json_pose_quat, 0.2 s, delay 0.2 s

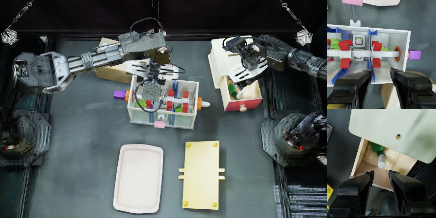R 162 -303 118, -5 -3 -100, 49 -87 0, 27. L 138 19 171, -7 18 -98, 5 98 18, 31. Camera -308 -24 1066, 37 0 -93, 0 -100 0
{"right": {"position": [0.162, -0.303, 0.118], "rotation": [0.006, 0.967, 0.254, -0.029], "gripper": 0.027}, "left": {"position": [0.138, 0.019, 0.171], "rotation": [0.038, -0.022, -0.995, -0.091], "gripper": 0.031}}

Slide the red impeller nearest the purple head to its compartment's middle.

{"right": {"position": [0.160, -0.304, 0.113], "rotation": [0.009, 0.967, 0.252, -0.040], "gripper": 0.026}, "left": {"position": [0.140, 0.016, 0.163], "rotation": [0.043, -0.058, -0.992, -0.102]}}
